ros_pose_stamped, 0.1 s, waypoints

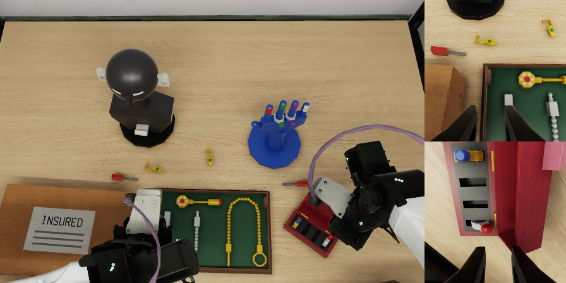R 161 -270 78, -2 7 -100, 77 -64 -6, 22. L 179 112 111, 71 -2 -71, -4 -100 -1, 25. Camera 6 -1 871, 40 -1 -92, -1 -100 1
right_pose: {position: {x: 0.1614, y: -0.2704, z: 0.0780}, orientation: {x: -0.905, y: -0.424, z: -0.006, w: 0.035}}
right_gripper: {position: 0.0221}
left_pose: {position: {x: 0.1786, y: 0.1119, z: 0.1109}, orientation: {x: 0.923, y: -0.019, z: 0.384, w: 0.002}}
left_gripper: {position: 0.0245}

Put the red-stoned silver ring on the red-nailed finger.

right_pose: {position: {x: 0.1558, y: -0.2668, z: 0.0799}, orientation: {x: -0.903, y: -0.426, z: -0.008, w: 0.050}}
right_gripper: {position: 0.0219}
left_pose: {position: {x: 0.1787, y: 0.1117, z: 0.1109}, orientation: {x: 0.922, y: -0.023, z: 0.386, w: 0.002}}
left_gripper: {position: 0.0255}
